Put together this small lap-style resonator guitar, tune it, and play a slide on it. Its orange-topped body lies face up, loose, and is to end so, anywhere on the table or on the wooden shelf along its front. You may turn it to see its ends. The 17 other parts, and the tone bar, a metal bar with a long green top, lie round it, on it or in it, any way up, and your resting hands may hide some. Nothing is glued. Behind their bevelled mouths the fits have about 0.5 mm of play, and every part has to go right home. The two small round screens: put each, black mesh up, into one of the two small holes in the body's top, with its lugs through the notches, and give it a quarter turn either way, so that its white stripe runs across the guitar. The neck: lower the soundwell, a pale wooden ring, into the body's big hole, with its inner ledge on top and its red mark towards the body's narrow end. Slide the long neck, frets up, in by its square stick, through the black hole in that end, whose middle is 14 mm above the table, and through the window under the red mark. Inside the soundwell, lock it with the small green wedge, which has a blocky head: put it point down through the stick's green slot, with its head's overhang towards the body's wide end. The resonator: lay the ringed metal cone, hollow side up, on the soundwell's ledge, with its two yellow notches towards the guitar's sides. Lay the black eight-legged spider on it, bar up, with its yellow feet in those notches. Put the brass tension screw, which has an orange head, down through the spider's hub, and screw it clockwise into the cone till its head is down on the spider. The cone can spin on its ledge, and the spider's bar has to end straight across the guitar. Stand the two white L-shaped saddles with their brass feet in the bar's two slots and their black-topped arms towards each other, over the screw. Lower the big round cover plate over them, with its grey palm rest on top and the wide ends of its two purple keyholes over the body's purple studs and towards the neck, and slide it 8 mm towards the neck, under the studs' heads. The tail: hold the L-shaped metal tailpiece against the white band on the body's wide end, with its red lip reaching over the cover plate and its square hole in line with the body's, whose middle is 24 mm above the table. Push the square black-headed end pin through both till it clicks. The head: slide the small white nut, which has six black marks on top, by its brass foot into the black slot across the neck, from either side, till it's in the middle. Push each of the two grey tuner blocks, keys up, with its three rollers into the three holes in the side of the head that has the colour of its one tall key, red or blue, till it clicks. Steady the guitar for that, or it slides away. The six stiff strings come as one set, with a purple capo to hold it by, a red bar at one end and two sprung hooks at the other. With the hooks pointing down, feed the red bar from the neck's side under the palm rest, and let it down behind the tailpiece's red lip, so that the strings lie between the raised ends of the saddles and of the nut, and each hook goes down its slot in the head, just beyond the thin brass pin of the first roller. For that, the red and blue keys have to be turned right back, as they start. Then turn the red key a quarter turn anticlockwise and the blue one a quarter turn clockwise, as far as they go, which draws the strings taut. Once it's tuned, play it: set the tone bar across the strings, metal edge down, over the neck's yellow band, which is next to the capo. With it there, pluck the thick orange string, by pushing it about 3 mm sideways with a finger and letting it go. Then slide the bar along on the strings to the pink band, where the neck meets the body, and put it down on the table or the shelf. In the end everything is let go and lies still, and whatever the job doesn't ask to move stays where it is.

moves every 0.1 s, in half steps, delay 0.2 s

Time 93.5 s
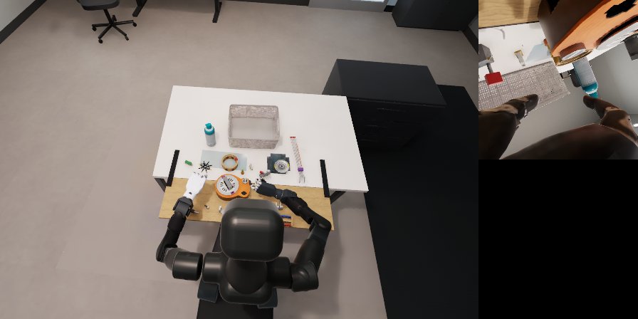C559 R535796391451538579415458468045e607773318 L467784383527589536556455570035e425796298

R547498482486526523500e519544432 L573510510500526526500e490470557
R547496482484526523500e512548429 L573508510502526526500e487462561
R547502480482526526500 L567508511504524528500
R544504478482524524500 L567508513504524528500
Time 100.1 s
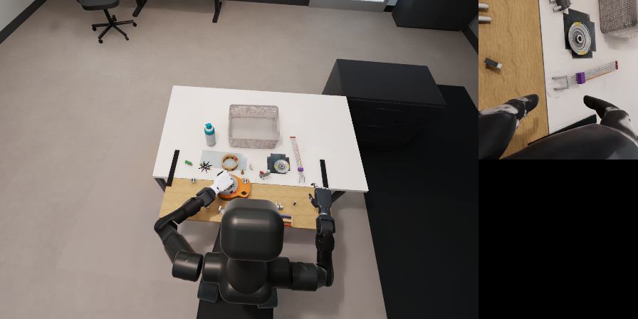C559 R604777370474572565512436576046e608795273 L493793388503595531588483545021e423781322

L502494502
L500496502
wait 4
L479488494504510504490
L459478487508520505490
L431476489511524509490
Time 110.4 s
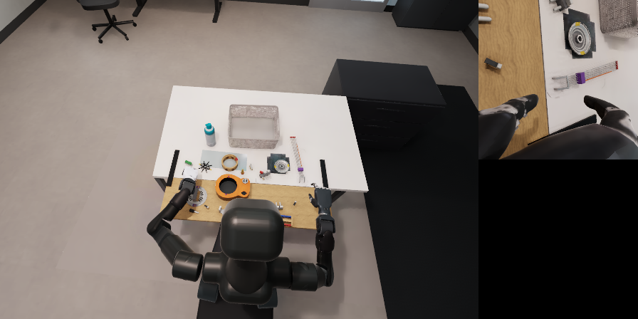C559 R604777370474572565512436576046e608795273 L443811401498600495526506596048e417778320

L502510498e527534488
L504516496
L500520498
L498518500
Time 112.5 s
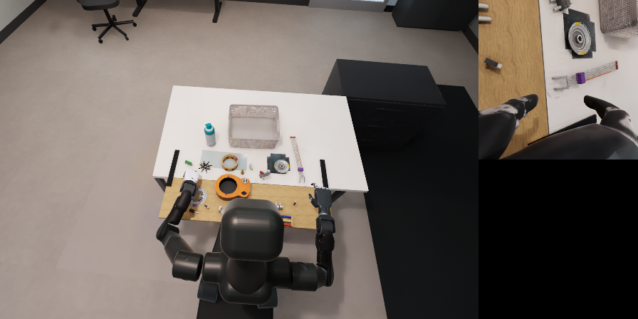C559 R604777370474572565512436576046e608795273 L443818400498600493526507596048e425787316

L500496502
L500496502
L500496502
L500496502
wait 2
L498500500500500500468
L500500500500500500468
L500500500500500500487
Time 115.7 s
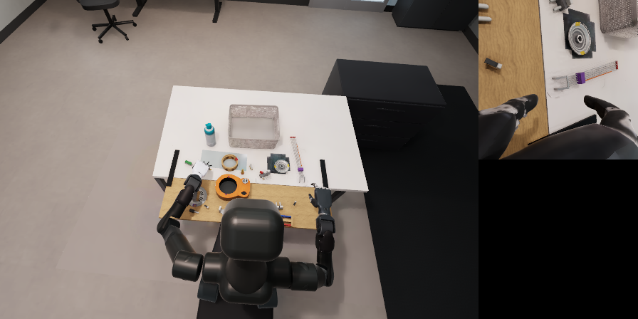C559 R604777370474572565512436576047e608795273 L461804407496600505554498584033e427781324

L567478509508528501490
L559482507506524500490
L560484503506526500490e500476522
L566484501508530501490e498470526
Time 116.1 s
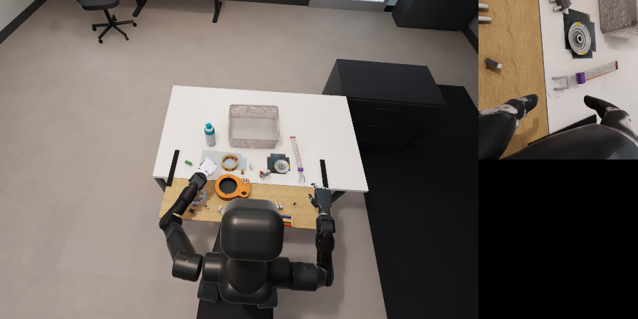C559 R604777370474572565512436576047e608795273 L472800408497600509568495574033e429779328

L552486500506524504490
L552484498506524504490
L566486493506530504490
L554490492504524502490e500470524
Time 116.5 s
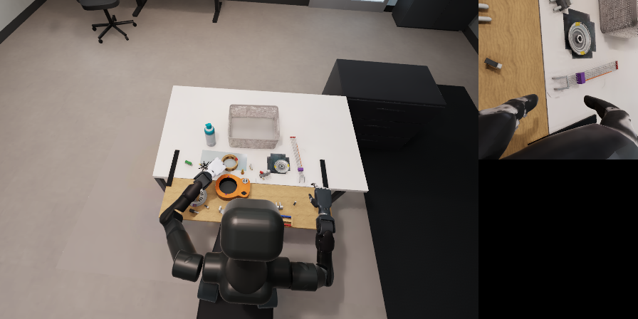C559 R604777370474572565512436576047e608795273 L483798408498599514579493560033e429775332

L555490488502524500490e496464526
L557488485504530506490
L543488491506522504490
L547490484504524502490
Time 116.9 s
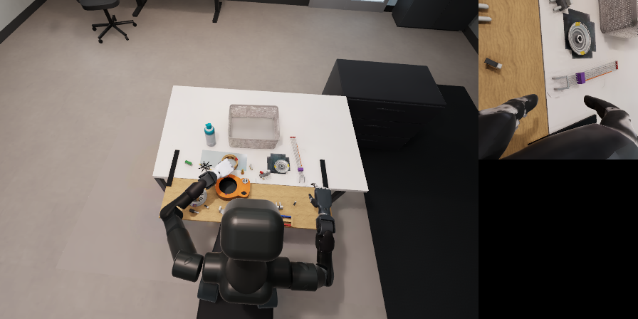C559 R604777370474572565512436576047e608795273 L495796405500599516590493544033e430771336

L560496473502534502490e504460528
L547496480502524502490e498454526
L535494481502524506490
L542492473502532506490
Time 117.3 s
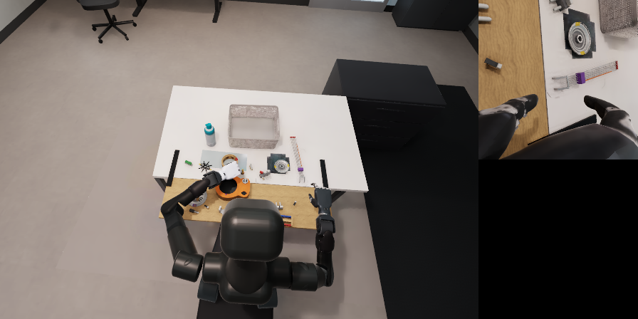C559 R604777370474572565512436576047e608795273 L506796400503599516596493526033e432766340

L549496460498538504490
L547500456496538504490e510454527
L537502455496536506490e508446527
L525502456497538510490
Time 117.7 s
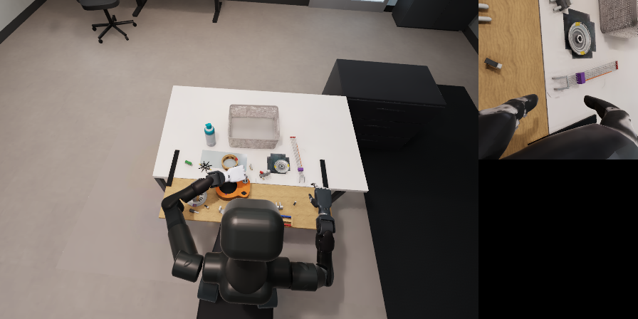C559 R604777370474572565512436576047e608795273 L514796392505599514600495503033e433760344

L515500457493536511490
L507502459491534513490
L498500480497520510490
L493500487497516510490
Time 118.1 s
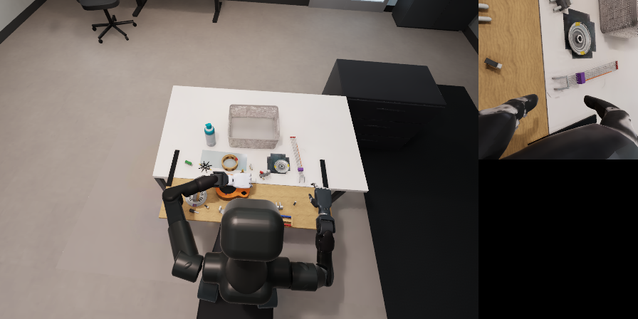C559 R604777370474572565512436576047e608795273 L518797382503600506597498478033e435748349

L496504478491518509490e528426522
L492510479493518511490
L497500492499512508490
L502504498498506504490e525466510
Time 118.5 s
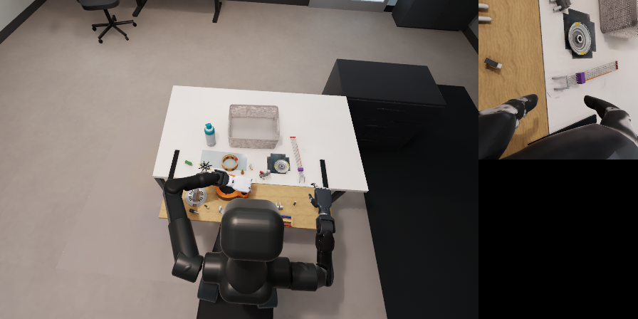C559 R604777370474572565512436576047e608795273 L516799378497600501594503467033e439736353

L502512498e523474508
L500516500
L500514500
L502514500
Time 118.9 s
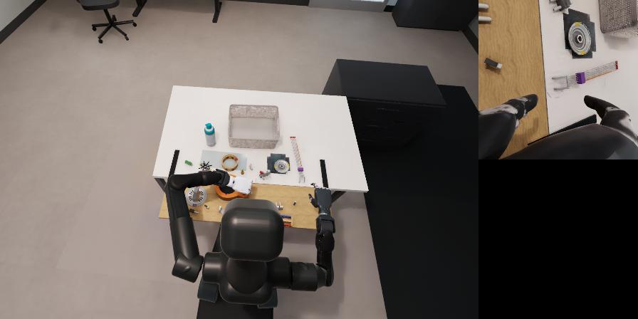C559 R604777370474572565512436576047e608795273 L517800377496600500593504464033e443731355

L502516500e525484506
L502512498500502500490e529474508
L496508498500504504490
L502496506
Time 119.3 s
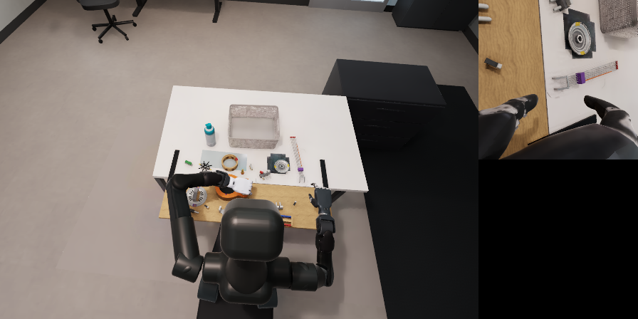C559 R604777370474572565512436576047e608795273 L516804376495600499593504464033e445730355

L502498504
hold
hold
hold
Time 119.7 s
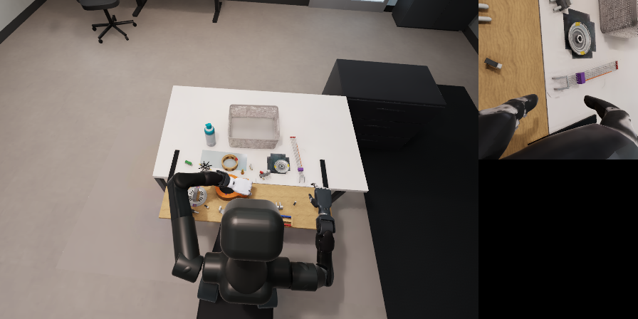C559 R604777370474572565512436576047e608795273 L517803377496600499593504464033e447728356

hold
hold
L498500502
L498498504500500502490
Le514484503
Le512486503
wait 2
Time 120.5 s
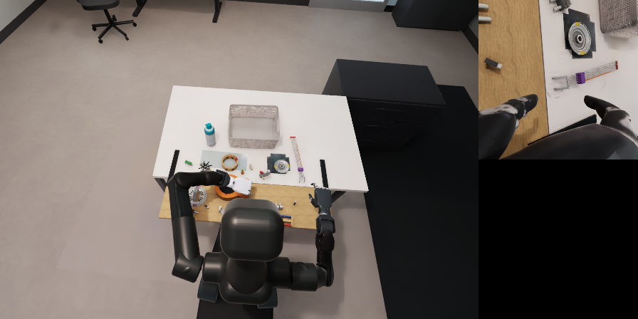C559 R604777370474572565512436576047e608795273 L516803377495600499593504463033e448727356

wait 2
L500504500
L500508500500500502490
L498508500
L498508500e518486503
L498508500e520484504
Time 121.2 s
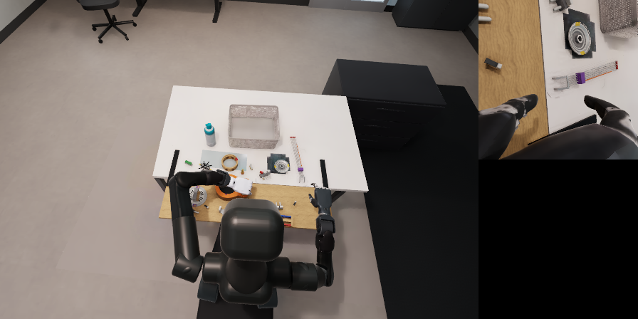C559 R604777370474572565512436576047e608795273 L517803377495600499593505463033e449726356

L498508500
L500510502
L500516500
L498514500e518496503
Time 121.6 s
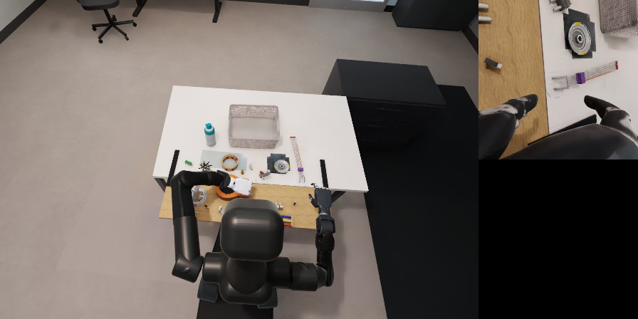C559 R604777370474572565512436576047e608795273 L517804377494600499593505463033e452725357

L498508498e516492503
L496506496
L498504498
L498504498
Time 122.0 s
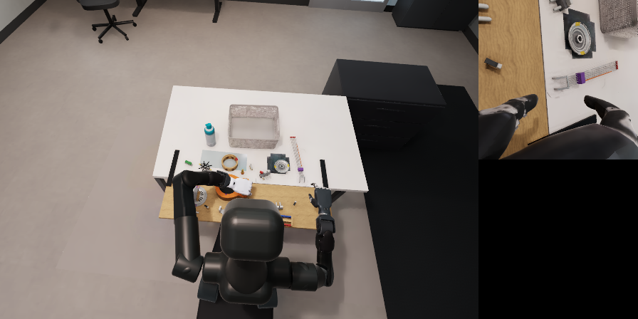C559 R604777370474572565512436576047e608795273 L517806378495600500593505464033e453725357

hold
L498502500500500500516
L498502500500500500516
L500500500500500500507
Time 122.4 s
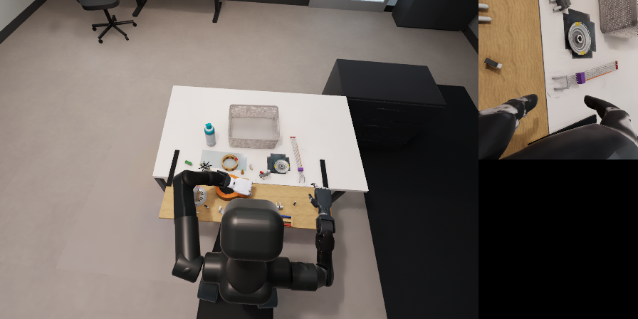C559 R604777370474572565512436576047e608795273 L517806378495600500593505464034e454724357

hold
hold
hold
hold
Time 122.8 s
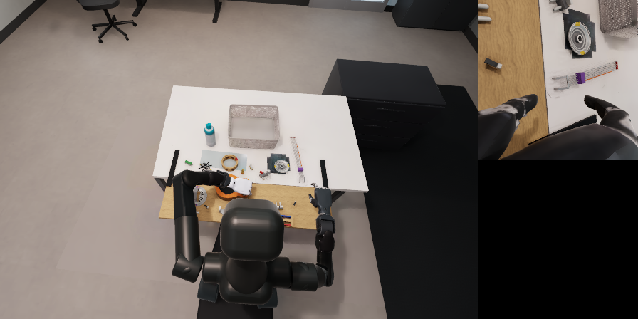C559 R604777370474572565512436576047e608795273 L517805378495600500593505464039e454724357

L502500498
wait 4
L500498500500500500486
L500496500502500500486
L500496502502500500494
L498498502
L498500500502482498500
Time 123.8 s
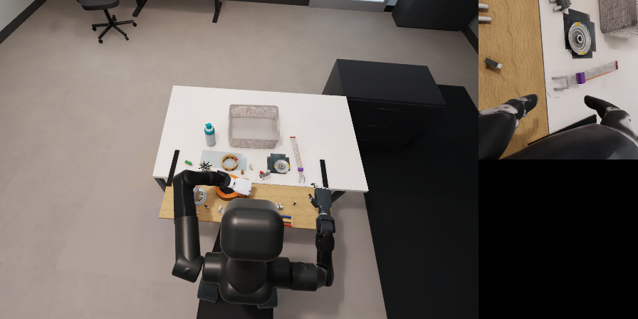C559 R604777370474572565512436576047e608795273 L517805378494600500593505464033e453724357

L500500498502466498500
L500500496502462498500e480498496
L500498496502462498500
L498498496502462498500
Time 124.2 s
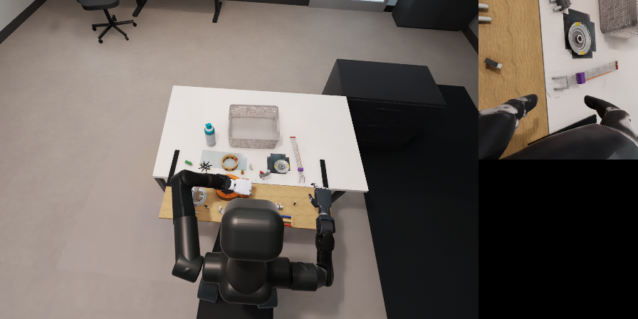C559 R604777370474572565512436576047e608795273 L517805378495600501598505482033e451724357

L500500496500462498500
L500500496498478498500
Le486512497
Le488510497
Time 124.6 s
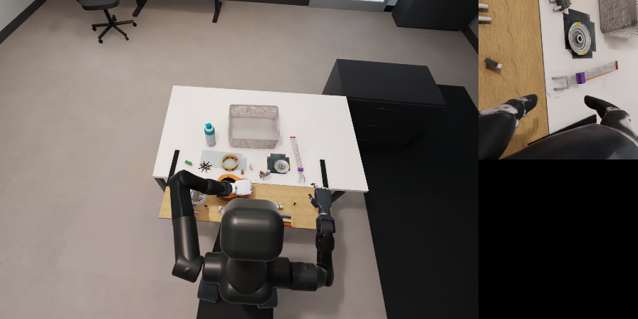C559 R604777370474572565512436576047e608795273 L518805377495600501600505504033e449725356

hold
hold
hold
L500498500496486498500
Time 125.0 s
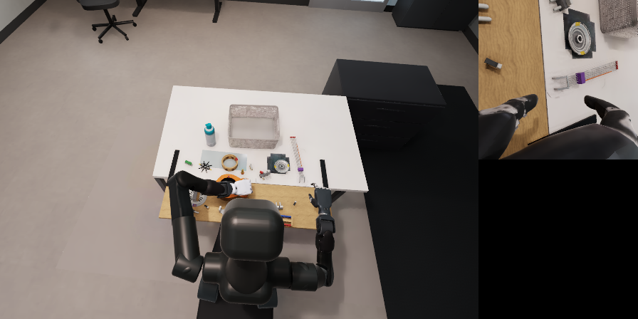C559 R604777370474572565512436576047e608795273 L518805377495600501600505506033e448726356

L500498500492470499500
L502498498486466497500
L502500498484468495500e482532495
L502500500481470493500e475538492
L502500500477470490500
